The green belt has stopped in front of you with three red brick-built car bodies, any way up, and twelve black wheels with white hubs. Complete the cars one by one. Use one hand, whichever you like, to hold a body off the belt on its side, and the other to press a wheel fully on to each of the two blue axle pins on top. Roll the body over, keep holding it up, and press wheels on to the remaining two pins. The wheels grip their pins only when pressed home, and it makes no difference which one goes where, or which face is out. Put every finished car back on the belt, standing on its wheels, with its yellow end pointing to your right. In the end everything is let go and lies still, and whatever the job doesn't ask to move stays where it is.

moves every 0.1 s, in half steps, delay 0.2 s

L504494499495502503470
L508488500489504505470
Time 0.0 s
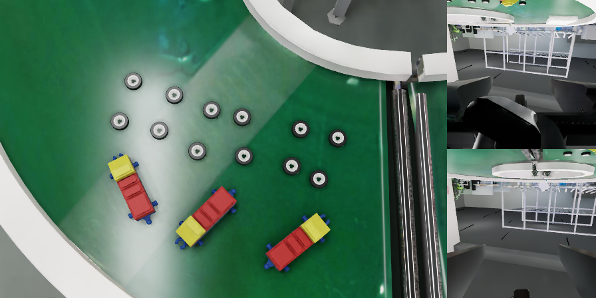C576 R566646217524505597403501524084 L445648247527501596404503527084

L516472500479506509483
L523454501476510511500
L528454506473510516500
L531458512469512519500
L535462519467512519500
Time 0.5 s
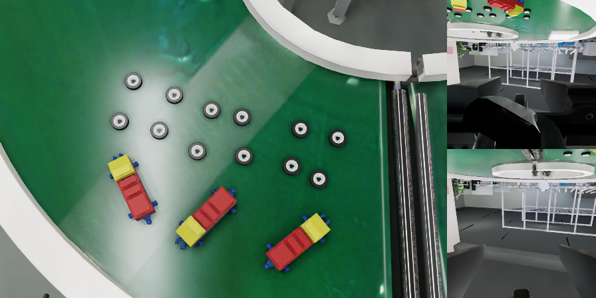C576 R566646217524505597403501524084 L448645248530519593405502530055

L538464524465512520500
L543472528465514520500
L545476529467514519500
L550482532467514519500
L553488536467514519500
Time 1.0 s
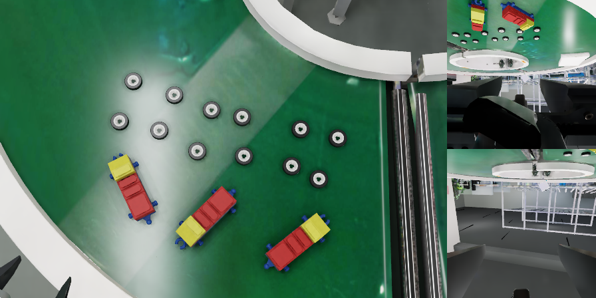C576 R566646217524505597403501524084 L456639253533550580408498539055

L553498538468514521500
L555504537468516521500
L559512536468516521500
L561518536468516521500
L537512521480510513500
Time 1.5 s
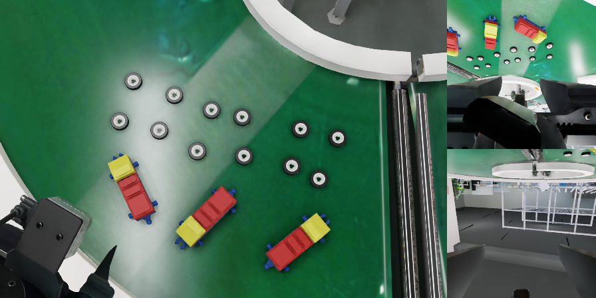C576 R566646217524505597403501524084 L467640261530574560412496548055

L536518517482510512500
L548522522477512515500
L544520521480512513500
L536530515480510513500
L545536517479512515500
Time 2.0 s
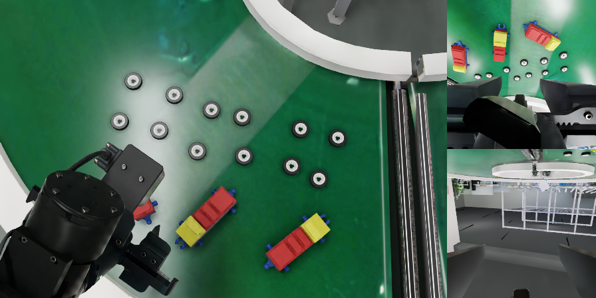C576 R566646217524505597403501524084 L479647268523589538418497557055

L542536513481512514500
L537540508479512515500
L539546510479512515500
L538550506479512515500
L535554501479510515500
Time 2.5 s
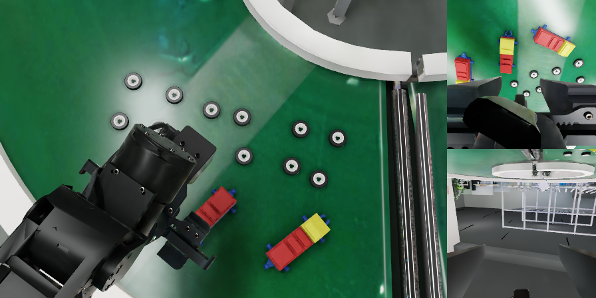C576 R566646217524505597403501524084 L487656272514597521422497563055

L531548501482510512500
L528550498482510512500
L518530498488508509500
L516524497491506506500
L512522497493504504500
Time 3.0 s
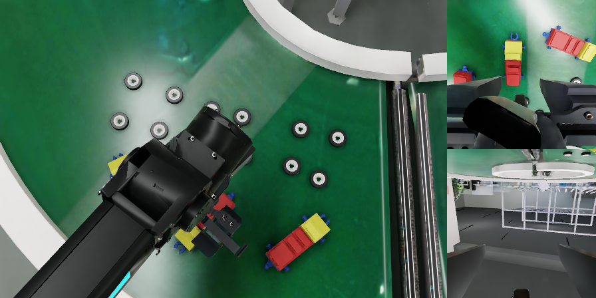C576 R566646217524505597403501524084 L494669272504600506427499568055

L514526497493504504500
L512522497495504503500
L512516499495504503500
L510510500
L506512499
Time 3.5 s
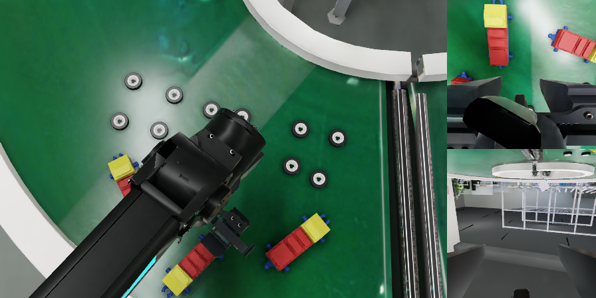C576 R566646217524505597403501524084 L496674272501600501428500569055

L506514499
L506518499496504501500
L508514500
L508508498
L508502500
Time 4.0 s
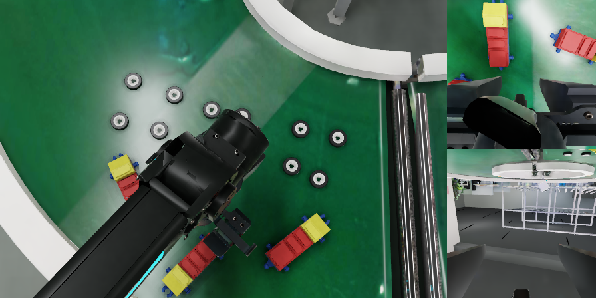C576 R566646217524505597403501524084 L496677272500600499428500569055

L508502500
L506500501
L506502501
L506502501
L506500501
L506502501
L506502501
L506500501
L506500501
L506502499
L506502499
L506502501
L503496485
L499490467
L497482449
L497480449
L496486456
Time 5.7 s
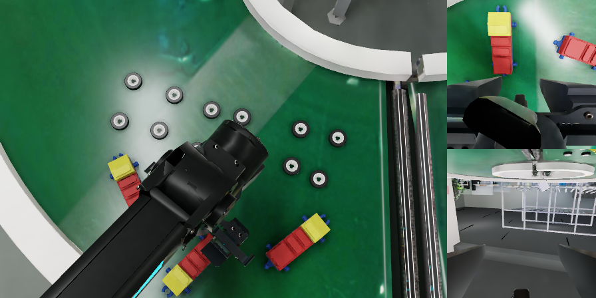C576 R566646217524505597403501524084 L495677269499600498429501570055

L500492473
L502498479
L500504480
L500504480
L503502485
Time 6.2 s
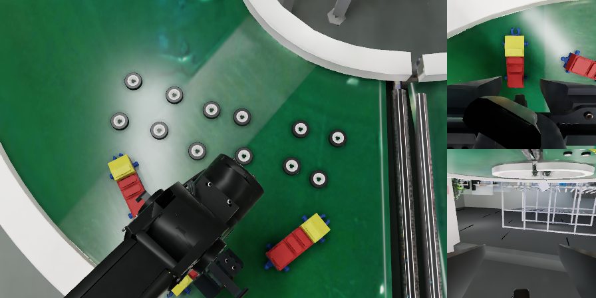C576 R566646217524505597403501524084 L493675258499600498429500570055

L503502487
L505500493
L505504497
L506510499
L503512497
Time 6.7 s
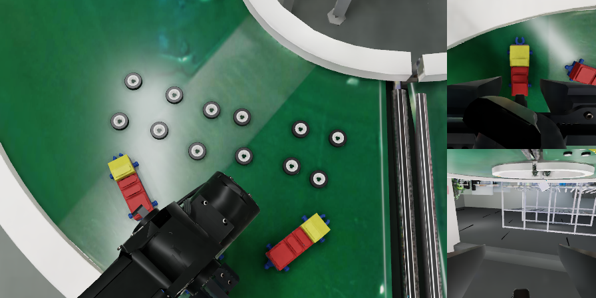C576 R566646217524505597403501524084 L492676255499600498429500570055

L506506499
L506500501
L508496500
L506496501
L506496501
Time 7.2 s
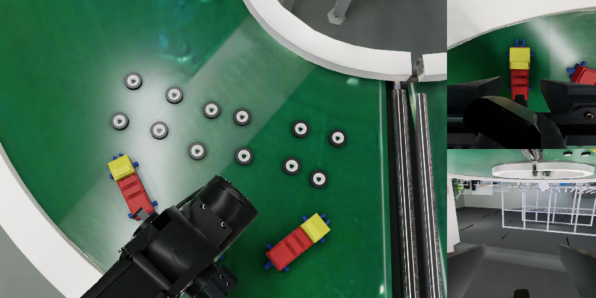C576 R566646217524505597403501524084 L492678254499600499429500570055

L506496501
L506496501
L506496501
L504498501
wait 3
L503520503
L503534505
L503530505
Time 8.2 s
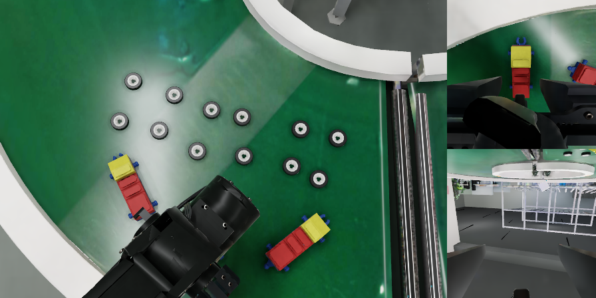C576 R566646217524505597403501524084 L493678255500600499429501570055

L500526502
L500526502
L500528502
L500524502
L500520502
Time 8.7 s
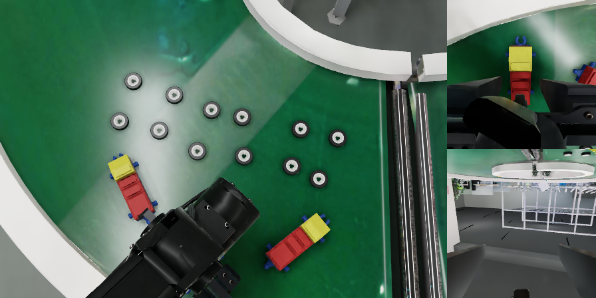C576 R566646217524505597403501524084 L493684255500600499429501570055

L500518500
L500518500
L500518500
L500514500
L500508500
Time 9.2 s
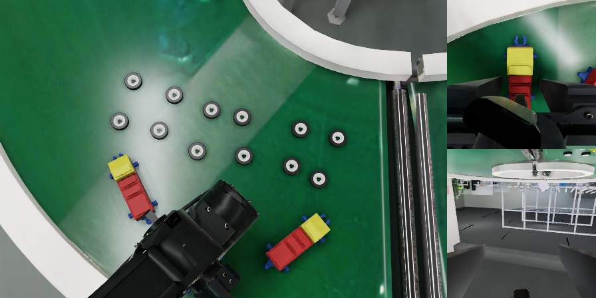C576 R566646217524505597403501524084 L493688255500600499429501570055

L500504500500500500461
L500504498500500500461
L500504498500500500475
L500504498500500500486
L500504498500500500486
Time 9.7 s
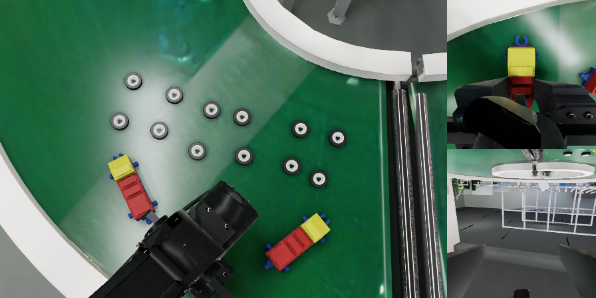C576 R566646217524505597403501524084 L493689255500600499429501570031

L500504498500500500486
L500504498
L500504498
L500504500
L500504500
hold
L500504498
L500504498
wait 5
R497490505494498501461 L500484500
R492480510488496503461 L500466502
R488464529479492505475 L508452507501508487490
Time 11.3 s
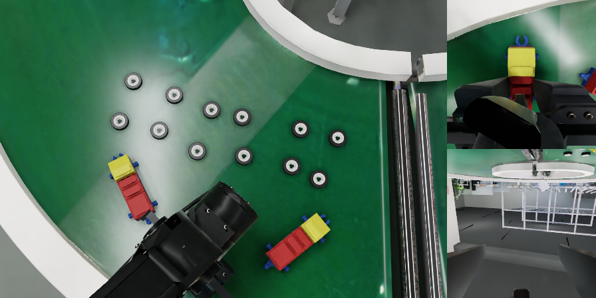C576 R566646217524505597403501524077 L493689255500600499429501570031

R486458546469490509493 L515446513505516474490
R485464561469490507500 L518456517508520470490
R486476567469490507500 L515470521508520472490
R489486564473492506500 L514478519509518476490
R486494567475492506500 L516478517511518475490
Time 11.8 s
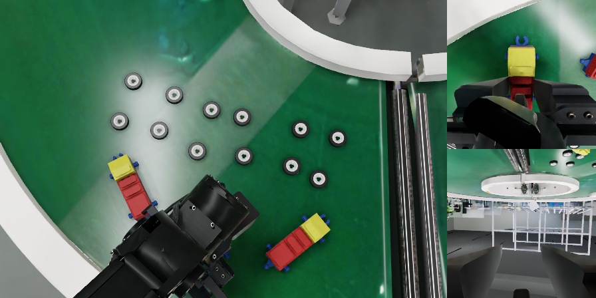C576 R562638227516526595401501516045 L496682256513599500436509576031

R483502571477492505500 L516478517513518477490
R483508571477492505500 L516478519513518477490
R490506547484496503500 L512480516510514481490
R488512548484496503500 L511478514510514481490
R484520559482494502500 L510476516514514481490
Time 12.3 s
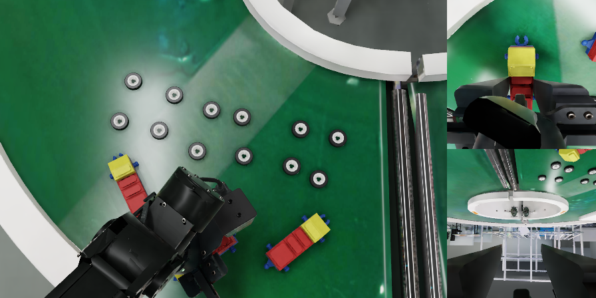C576 R559637244509546589400501509045 L498681259530595503447514583031

R482528569480494502500 L514474517516516478490
R487520546486496501500 L512478516513514483490
R487524544486496501500 L511476514513514483490
R483532553484496501500 L509474512516516480490
R479544562482494502500 L510470516518518478490
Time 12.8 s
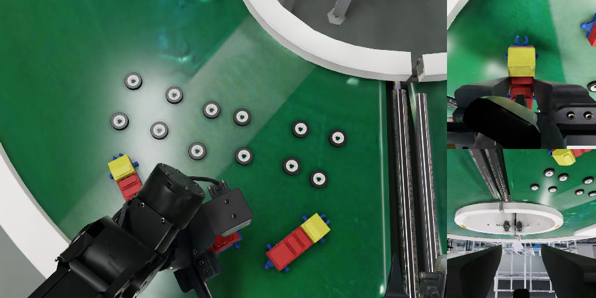C576 R556642257504557582400500505045 L499679261541591506456514589031

R485532542486496501500 L509474514515514482490
R484534538488498501500 L509472512517512484490
R481542545486496501500 L507470513519514484490
R479556552482496502500 L509466514520518479490
R485542536486498501500 L507472513517514484490
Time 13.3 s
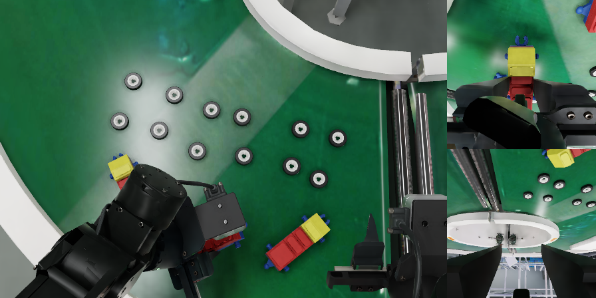C576 R552649269501566575400501501045 L500676262552585510466510594031

R483544532488496501500 L507472513517514484490
R479552537488496501500 L507468515521514483490
R474566542484496501500 L509466512522516481490
R482548529488498501500 L506470511517512486490
R483548524488498501500 L509470512519514486490
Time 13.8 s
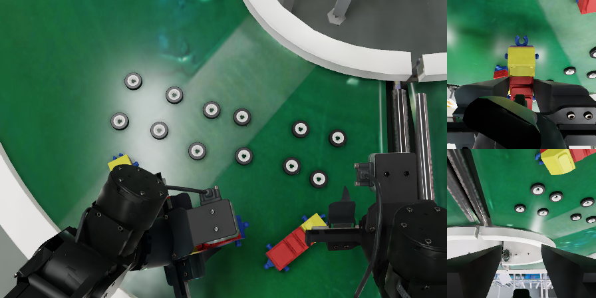C576 R547661279498574568400500497045 L501673264562577513477503597031

R480558529488498501500 L509468514525516482490
R478568529486496501500 L509464514527516482490
R481570525485496499500 L510460518530520479490
R481566525487498499500 L513458520536522478490
R485556514490498500500 L514458519540524477490
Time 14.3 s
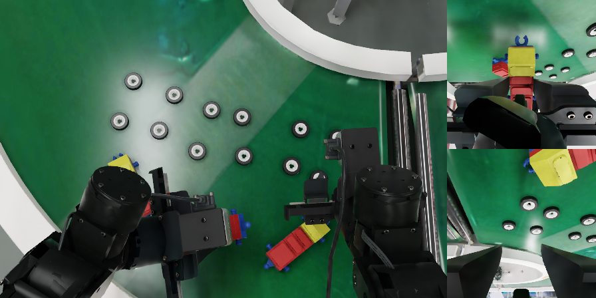C576 R543673286496580560400500494045 L502670265572568516486491599031

R491544504492498500500 L515458521542524477490
R497522503 L515458523542524478490
R498512502 L517462523542524478490
R498508502 L517466523543522480490
R498510500 L517466523543522480490
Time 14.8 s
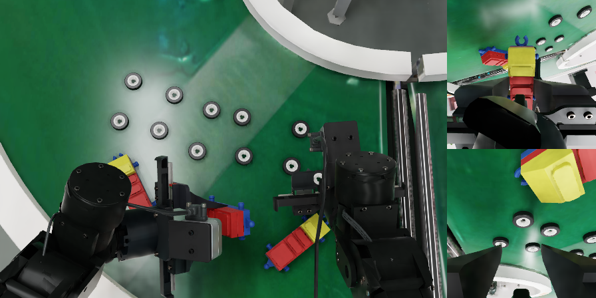C576 R541681288496583556400500492045 L505665269584551519499466594031

R498512498 L517468521543520482490
R498512498 L515470521543520482490
R498512498 L514472517544520484490
R498512498 L512472516546520484490
R498512498 L511472514546518484490
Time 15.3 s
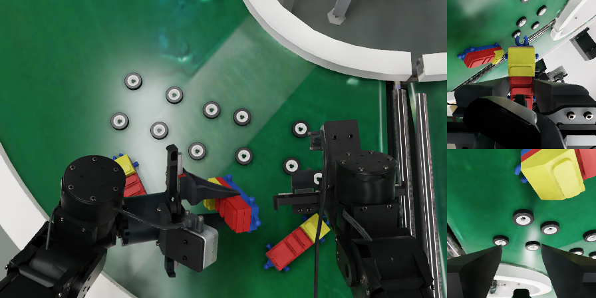C576 R541681288496582557400500492045 L508662273592534517507440580031

R498512498 L508474510546518484490
R500508498 L506476507546518486490
L503480505546516486490
L500482502546516486490
L500484500546516486490
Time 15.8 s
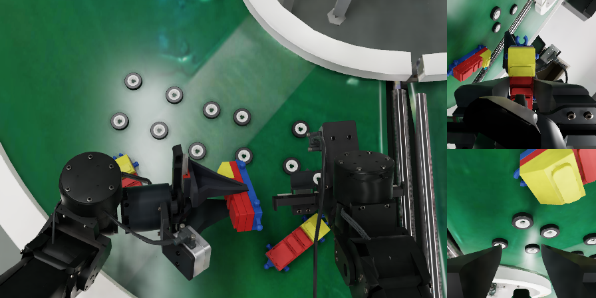C576 R540682288496583556400500492045 L511659275597519512509417556031

L498484498546516488490
L497486497546514488490
L495488495545512488490
L495488495541512489490
L495490495535510492490
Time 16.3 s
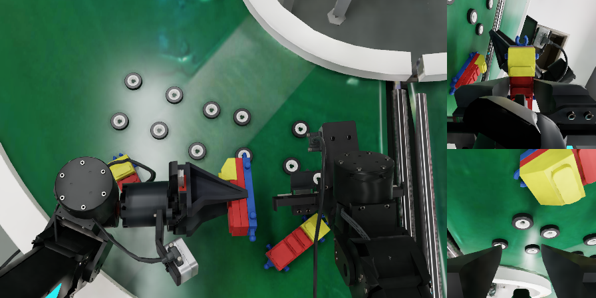C576 R540682288496583556400500492045 L511659274600507504505403525031

L495492495529508494490
L496492499523504495490
L495492503518502496490
L495492505510500498490
L497494507
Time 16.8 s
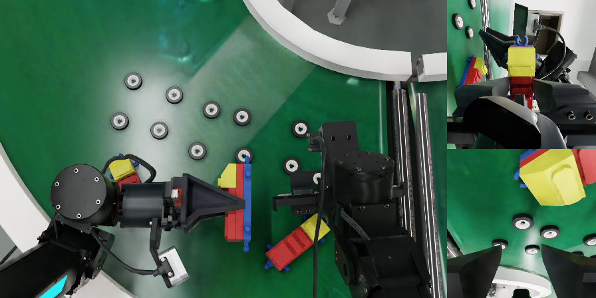C576 R540682288496583556400500492045 L510659272600501497501400504031

L497494507
L497494507
L497492507
L497492507
L497494507
L497494507
L497492507
L497492507
L497494507
L497494507
L497492507
R500512500 L499492506
R498522500 L497494507
R500524498 L497494507
R500518500 L497492507
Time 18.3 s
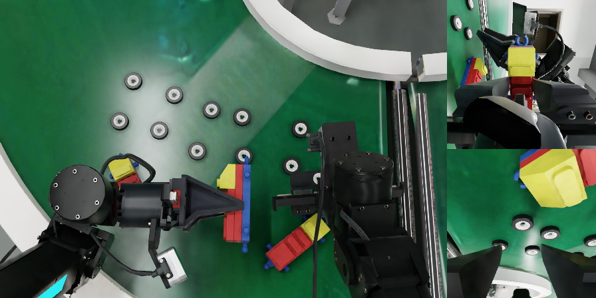C576 R540684288496583556400500492045 L510659272600501497501400502031

R498512502 L497492507
R498514500 L497494507
R500512500 L497494507
R500512500 L497492507
R498512500 L497492507
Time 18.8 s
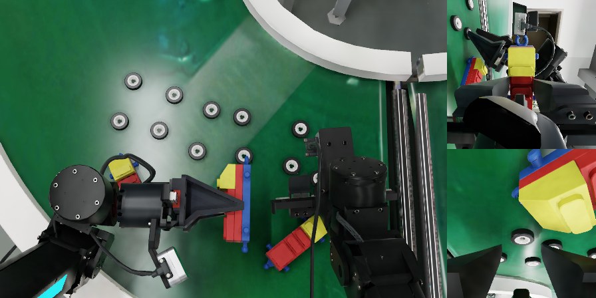C576 R540688288496583555400500492045 L510659272600501497501400502031

R500508500 L497494507
L497494507
R498500502 L497494507
L497492507
R500500500500502500469 L497492507
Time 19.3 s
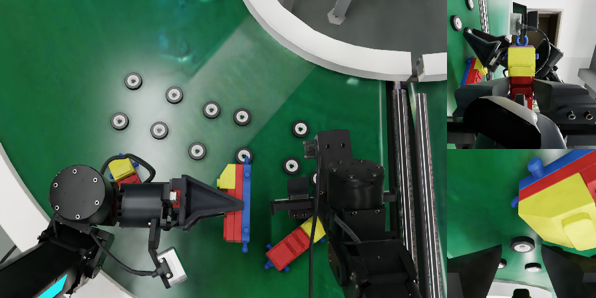C576 R540690288496583555400500492045 L510659272600501497501400502031

R500498500502502500469 L499494506
R498498500502500502481 L499494506
R498498500500500500488 L499494506
R498498498500500500488 L499494506
R500500498498500500488 L499494504
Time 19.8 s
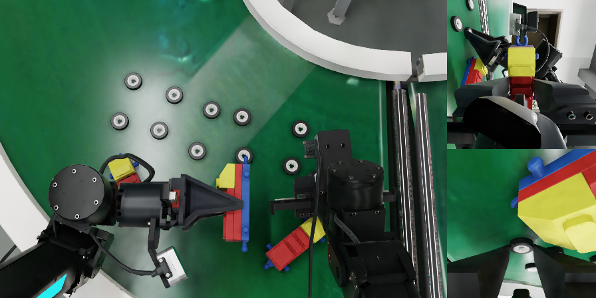C576 R540691288496583556400500493027 L510659272600501497501400501031

L499496504
L500496502
L500496502
hold
L500496502
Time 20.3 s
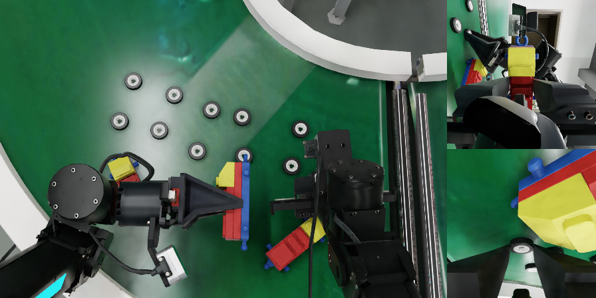C576 R540690288496583556400500493027 L510658272600501497501400501031

L500496502
hold
hold
hold
hold
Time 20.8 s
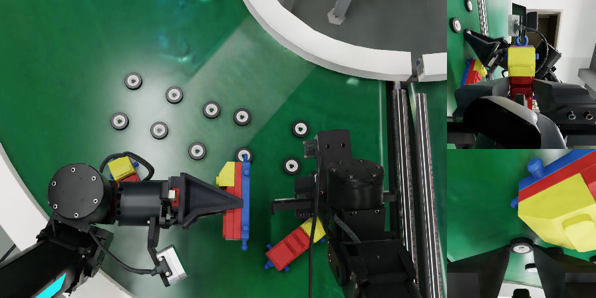C576 R540690288496583556400500493027 L510658272600501497501400501031

R500482500
R500464502
R492432502502498500490
R484408501502496500490
R468394495502490500490
R458392485498484500490
R450394476498480500490
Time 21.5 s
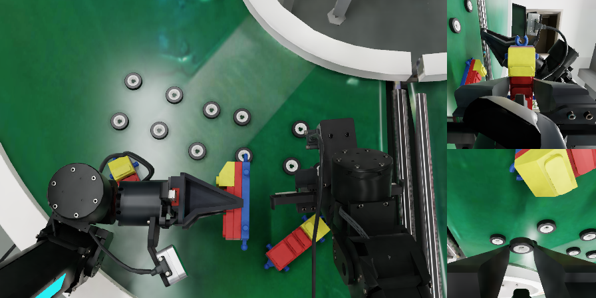C576 R539678289495583556400500491027 L510658272600501497501400501031

R447398471498480500490
R437410467496480499490
R429418466496482499490
R433446474498486500490
R447472483498490500490
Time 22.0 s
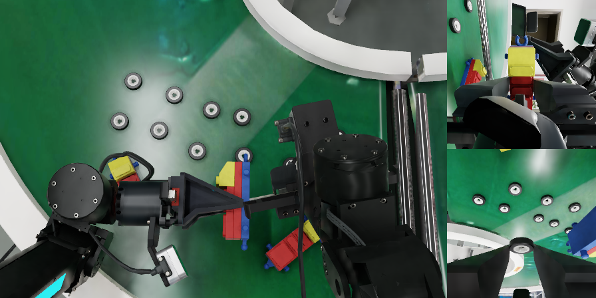C576 R528656285488583555402500480027 L510658272600501497501400501031

R463484490
R472490494
R477498497
R480502500500498498490
R482502500
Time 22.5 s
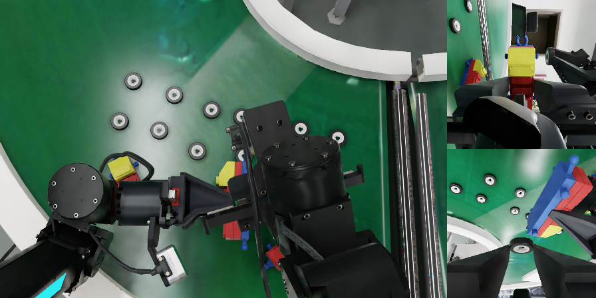C576 R515647282483583553404499472027 L510658272600501497501400501031

R484500500
R488500501
R491504504
R493510506
R495510505
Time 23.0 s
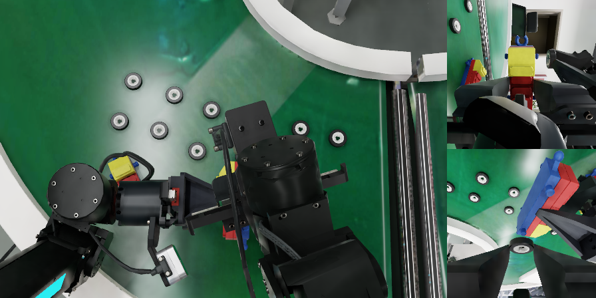C576 R511648282483584552404499471027 L510658272600501498501400501031

R495504505
R497500503
hold
hold
hold
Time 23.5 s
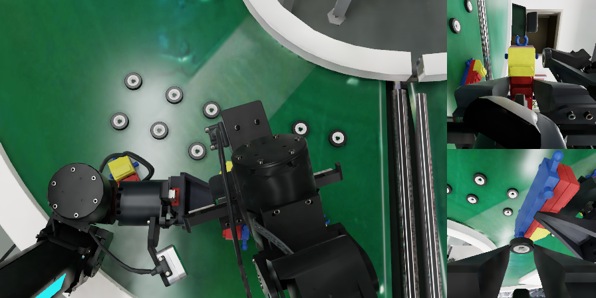C576 R511650282484584552404499471027 L510658272600501498501400501031

hold
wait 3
R500504500
R500510502
R500512502
R500512502
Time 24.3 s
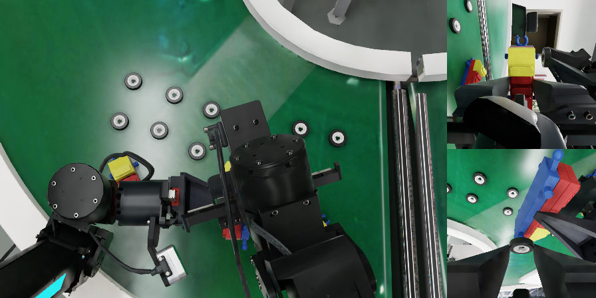C576 R510650282484584552404500471027 L510658272600501498501400501031

R500512500
R502512500
R502514498
R502512498
R502506498
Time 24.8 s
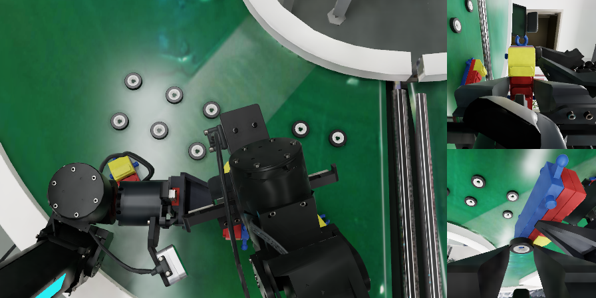C576 R510653283484583553404500471027 L510658272600501497501400501031

R502506498
R501506496
R501504496
R501504496
R501504496
R501506496
R501506496
R501506496
R501506496
R501506496
R503506495
